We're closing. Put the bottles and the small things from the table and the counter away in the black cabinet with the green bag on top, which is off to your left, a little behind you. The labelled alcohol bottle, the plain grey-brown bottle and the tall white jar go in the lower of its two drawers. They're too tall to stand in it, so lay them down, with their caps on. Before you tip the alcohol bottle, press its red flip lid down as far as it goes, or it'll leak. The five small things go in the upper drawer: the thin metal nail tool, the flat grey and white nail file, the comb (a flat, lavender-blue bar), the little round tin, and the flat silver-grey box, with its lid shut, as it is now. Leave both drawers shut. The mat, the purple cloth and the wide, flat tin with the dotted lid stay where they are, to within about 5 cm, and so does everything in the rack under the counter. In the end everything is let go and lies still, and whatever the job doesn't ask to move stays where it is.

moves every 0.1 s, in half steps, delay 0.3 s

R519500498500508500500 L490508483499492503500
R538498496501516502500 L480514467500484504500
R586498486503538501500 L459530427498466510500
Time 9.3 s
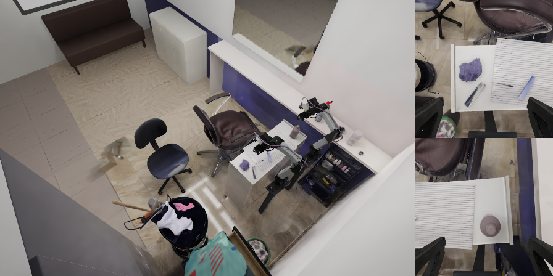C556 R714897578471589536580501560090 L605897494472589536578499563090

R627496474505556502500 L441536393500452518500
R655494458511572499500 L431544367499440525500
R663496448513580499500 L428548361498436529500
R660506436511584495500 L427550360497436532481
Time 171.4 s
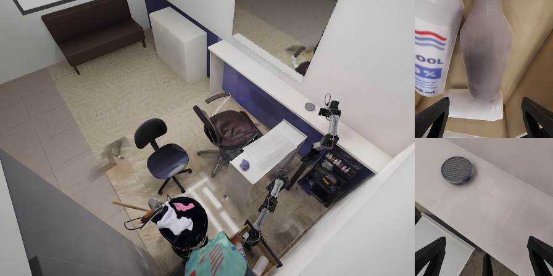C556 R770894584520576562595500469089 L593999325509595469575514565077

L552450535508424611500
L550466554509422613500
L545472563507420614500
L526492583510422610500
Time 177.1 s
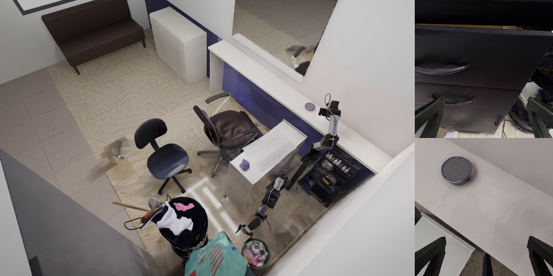C556 R770894584520576562595500469089 L568972336427532439436501577089

L542538520522494481500
L534546517518496483500
L532540516516496486500
L531534514514498487500
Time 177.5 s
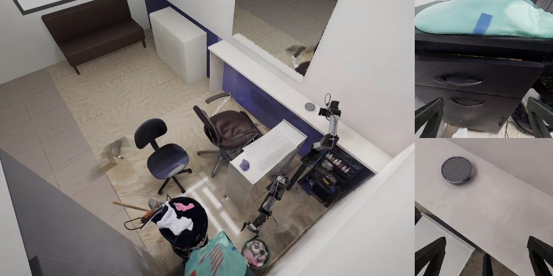C556 R770894584520576562595500469089 L573961336430532436433501574089

L529532515514498487500
L525524510510498489500
L516510506506498493500
L508500503
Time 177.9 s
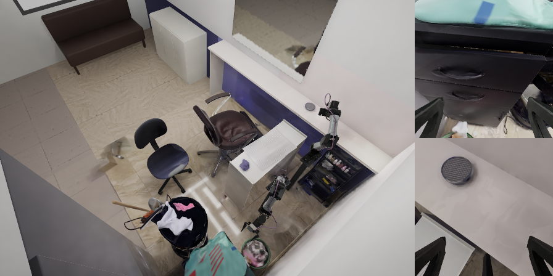C556 R770894584520576562595500469089 L574965337432537437432500574089

hold
hold
hold
hold
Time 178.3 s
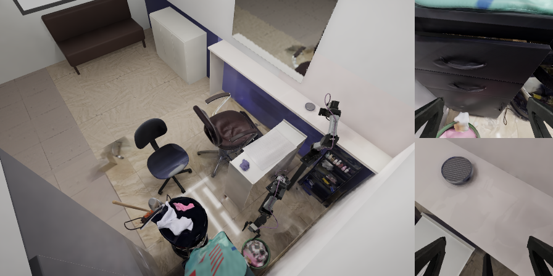C556 R770894584520576562595500469089 L577967338434542438432500573089

hold
hold
hold
hold
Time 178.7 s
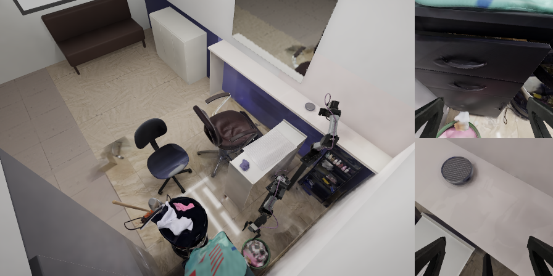C556 R770894584520576562595500469089 L577967338434542438432500573089

hold
hold
hold
hold
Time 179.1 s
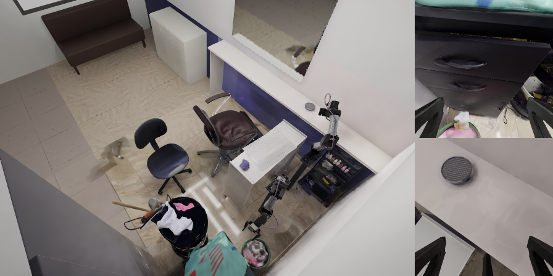C556 R770894584520576562595500469089 L577967338434542438432500573089

hold
hold
hold
hold
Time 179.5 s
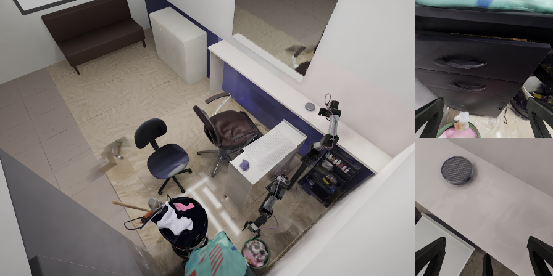C556 R770894584520576562595500469089 L577967338434542438432500573089

done
